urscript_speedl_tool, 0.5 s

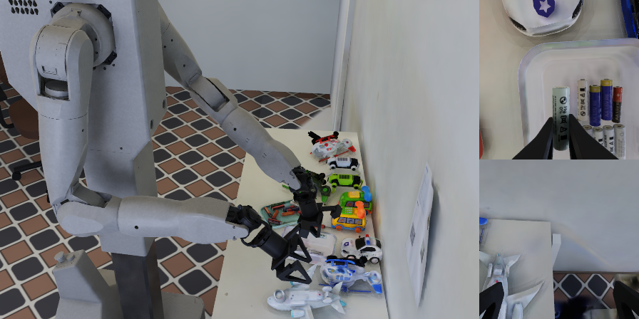R 175 1022 988, 78 59 -19, -14 -13 -98, 90. L 261 1229 1354, 32 94 -11, -34 0 -94, 13. Base. Camera 1303, 0 56 83, 100 0 0

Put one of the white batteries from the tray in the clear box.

speedl(in_tool([0.000, 0.000, 0.000, 0.00, 0.00, 0.00]), a=5) # right
rq_move(2) # right
speedl(in_tool([-0.003, 0.014, 0.096, -0.01, -0.01, -0.03]), a=5) # left
rq_move(255) # left
set_base([0.000, 0.000, 0.000])
